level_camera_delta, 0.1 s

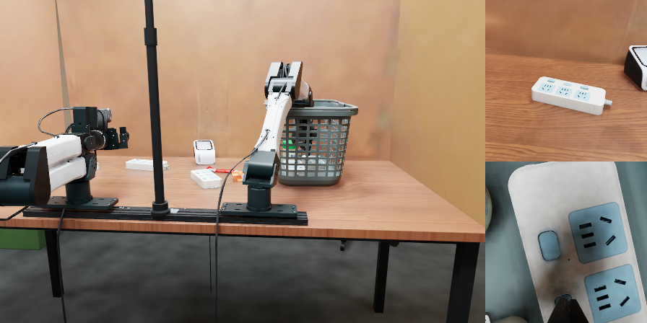R 255 301 1445, 23 92 32, 95 -15 -26, 0. L -431 204 1238, 7 10 99, 99 -8 -6, 97. Camera 381, 0 22 97, 100 0 0

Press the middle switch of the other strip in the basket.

R504503497499500500500 L500500500500500500500
